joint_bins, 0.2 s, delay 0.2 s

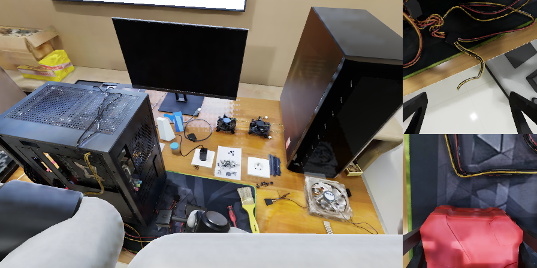R joints 7 19 -68 -114 -54 69 -53, 271 100 25, 3 29 -96, 99 -12 -1, 87. L joints 26 125 -47 -119 49 -35 1, 184 398 92, 42 -29 -86, -57 -82 0, 88. Torso joints 720. Base. Camera 64 57 689, 70 0 -72, 1 -100 0

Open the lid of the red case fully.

129 128 128 128 128 128 129 255 128 128 128 128 128 128 128 255 128 128 128 128
